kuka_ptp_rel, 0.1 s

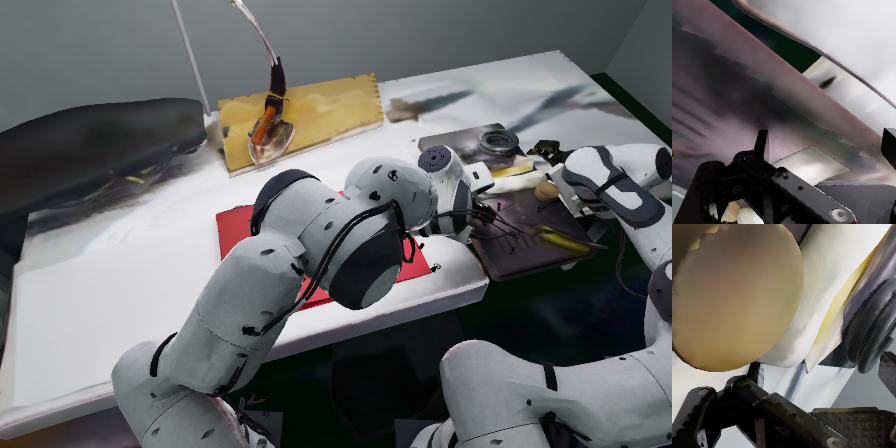R joints -76 74 63 -85 -27 150 5, 744 -532 101, 63 36 -68, 35 65 67, 88. L joints -44 43 -1 -95 -39 165 20, 569 -328 73, 24 -46 -86, 55 79 -27, 88. Camera -103 -2 957, 58 3 -81, 5 -100 0

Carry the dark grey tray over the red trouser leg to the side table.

R: PTP_REL {A1 1.13, A2 1.64, A3 -0.16, A4 3.65, A5 0.59, A6 -1.52, A7 -2.02}
L: PTP_REL {A1 -1.11, A2 2.79, A3 1.00, A4 3.80, A5 1.05, A6 -1.06, A7 -2.12}
